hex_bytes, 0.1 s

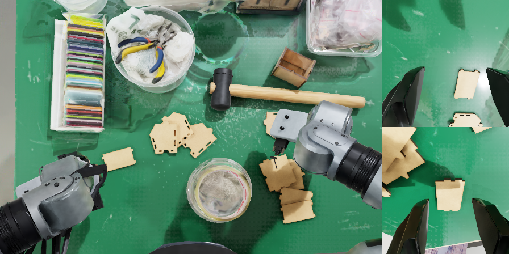R 238 709 72, 25 96 -14, 44 1 90, 40. L -174 688 20, -9 100 3, -35 -6 94, 63. Camera 742, 0 99 16, 100 0 0

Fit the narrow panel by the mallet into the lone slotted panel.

80B7FF82D7DB7FB7F582880080080080080080037C
